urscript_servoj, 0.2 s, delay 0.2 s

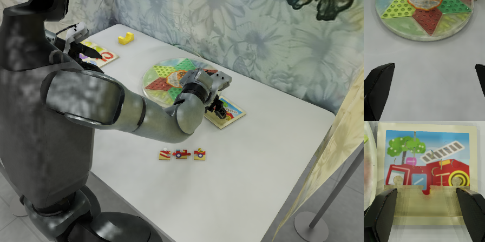R joints -60 -21 20 30 75 50 -50, 388 -131 18, 54 -12 -84, -20 -98 1, 58. L joints -3 39 34 -51 -17 75 -57, 234 187 127, 65 -48 -58, -59 -81 1, 81. Camera -156 -451 579, 55 46 -70, 64 -77 0
servoj([-1.0394, -0.3682, 0.3517, 0.5174, 1.3144, 0.8661, -0.8717]) # right
rq_move(74) # right
servoj([-0.0483, 0.6862, 0.5938, -0.8941, -0.2992, 1.3096, -0.9897]) # left
rq_move(1) # left

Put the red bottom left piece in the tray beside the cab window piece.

servoj([-0.9501, -0.3957, 0.2597, 0.2612, 1.4701, 0.9652, -1.1068]) # right
rq_move(122) # right
rq_move(0) # left
